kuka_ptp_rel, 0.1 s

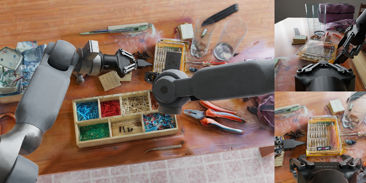R joints 13 65 -90 96 141 16 62, 515 -109 3, 47 -13 -87, -27 -96 0, 99. L joints 27 -72 14 -44 -16 -7 66, 559 -58 20, 3 -90 -43, -100 -4 0, 0. Camera 107 45 986, 35 -5 -93, -13 -99 0

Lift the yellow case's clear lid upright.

R: PTP_REL {A1 -0.06, A2 0.06, A3 -0.08, A4 0.08, A5 -0.29, A6 0.33, A7 0.05}
R: GRIP(86.8)
L: PTP_REL {A1 0.14, A2 -0.12, A3 0.08, A4 -0.31, A5 0.01, A6 0.18, A7 -0.27}
